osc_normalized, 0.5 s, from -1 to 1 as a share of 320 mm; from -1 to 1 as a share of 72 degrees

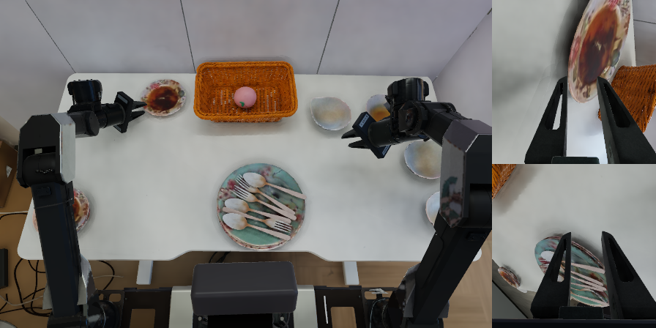R 409 -268 130, 30 45 -84, -51 -67 -54, 27. L 572 303 38, 61 -50 -61, 47 -39 79, 26. Camera 2 -2 856, 43 -1 -90, -1 -100 0

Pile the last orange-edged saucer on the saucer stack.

[0.208, -0.140, -0.111, 0.005, -0.017, 0.011, 0.42, 0.042, -0.039, -0.037, 0.000, 0.000, 0.000, 0.65]
